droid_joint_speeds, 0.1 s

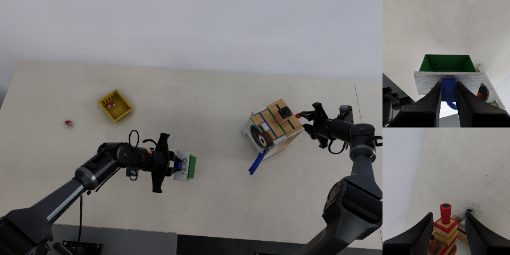R joints -27 124 -88 54 49 -3, 485 -416 102, 60 37 -71, -61 -36 -70, 44. L joints -29 93 -61 -38 42 -88, 279 17 172, 15 -57 -81, 97 -7 23, 18. Camera 71 -36 966, 39 2 -92, 6 -100 0

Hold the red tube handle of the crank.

[0.06, 0.09, -0.02, 0.06, -0.09, -0.04, 0.57, 0.00, 0.00, 0.00, 0.00, 0.00, 0.00, 1.00]
